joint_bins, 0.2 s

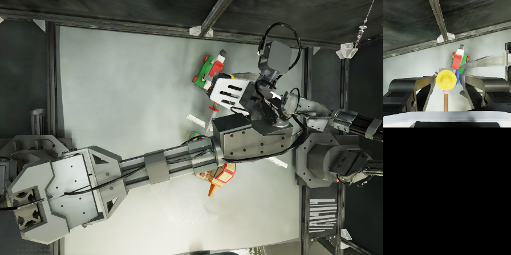R joints -40 14 44 -32 -66 0, 231 -33 186, 21 97 9, -93 23 -28, 46. L joints 13 29 -35 32 90 -60, 235 -2 226, 53 2 -85, -18 -97 -14, 37. Camera 144 198 711, -3 -24 -97, 1 -97 24

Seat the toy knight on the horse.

137 90 145 142 185 126 219 133 133 116 117 130 142 0
